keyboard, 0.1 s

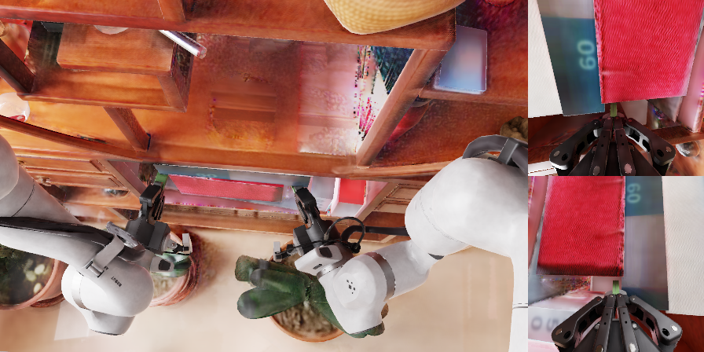R 69 1113 294, -39 13 91, -5 -99 12, 0. L -229 1118 305, 25 12 96, -2 99 -12, 0. Camera 1291, 0 96 27, 100 0 0

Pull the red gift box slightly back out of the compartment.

-
